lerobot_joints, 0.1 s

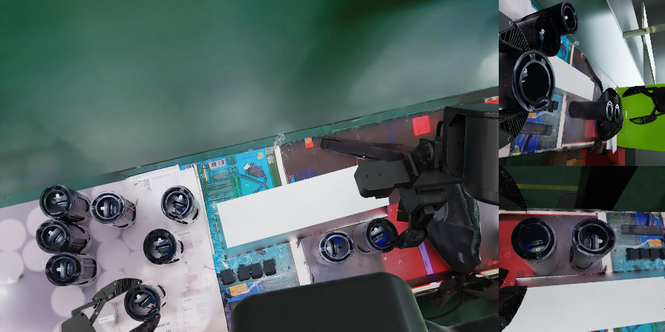R joints -69 -77 105 -138 -30 52 41, 173 -233 168, -28 25 -93, 95 -5 -30, 88. L joints 40 28 14 -87 9 -41 -73, 149 238 146, 26 -88 -39, -97 -25 -6, 62. Camera 156 39 1206, 17 -5 -98, -26 -97 0
{"right_j1.pos": -68.6, "right_j2.pos": -77.1, "right_j3.pos": 104.6, "right_j4.pos": -137.7, "right_j5.pos": -30.5, "right_j6.pos": 52.4, "right_j7.pos": 41.0, "right_grip.pos": 84, "left_j1.pos": 40.3, "left_j2.pos": 28.1, "left_j3.pos": 14.3, "left_j4.pos": -86.7, "left_j5.pos": 9.2, "left_j6.pos": -41.0, "left_j7.pos": -72.7, "left_grip.pos": 59}

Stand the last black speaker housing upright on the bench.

{"right_j1.pos": -68.6, "right_j2.pos": -77.1, "right_j3.pos": 104.6, "right_j4.pos": -137.7, "right_j5.pos": -30.5, "right_j6.pos": 52.4, "right_j7.pos": 41.1, "right_grip.pos": 83, "left_j1.pos": 38.2, "left_j2.pos": 27.9, "left_j3.pos": 12.8, "left_j4.pos": -83.4, "left_j5.pos": 10.4, "left_j6.pos": -41.1, "left_j7.pos": -73.8, "left_grip.pos": 28}
